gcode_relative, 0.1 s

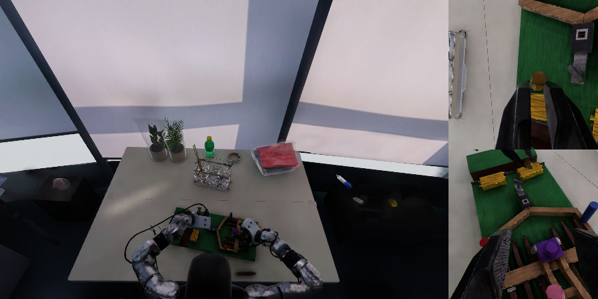R 287 -98 139, 44 75 -50, 86 -51 0, 50. L 355 56 94, 42 -51 -75, -85 6 -52, 11. Camera -104 -17 1073, 69 -1 -73, 2 -100 3

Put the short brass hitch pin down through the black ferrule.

T1 G91 G1 X0.0 Y0.0 Z0.0 A0.0 B0.0 C0.0 S51.5
T2 G91 G1 X-2.2 Y-4.8 Z0.5 A-2.7 B2.0 C2.5 S0.0
